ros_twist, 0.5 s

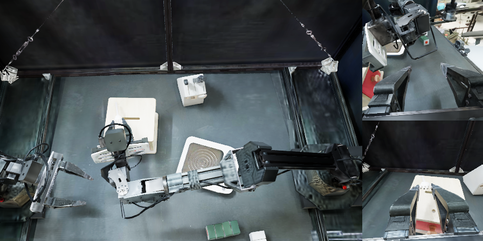R 136 148 170, 97 16 -16, 16 -99 0, 21. L -54 225 163, -22 -95 -24, -97 23 1, 54. Camera -265 -12 972, 45 -2 -89, -4 -100 0

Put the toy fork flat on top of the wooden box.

right_twist: {linear: {x: 0.001, y: 0.000, z: -0.050}, angular: {x: 0.01, y: 0.00, z: 0.00}}
right_gripper: {position: 0.000}
left_twist: {linear: {x: -0.114, y: 0.009, z: 0.009}, angular: {x: -0.03, y: 0.01, z: -0.44}}
left_gripper: {position: 0.054}
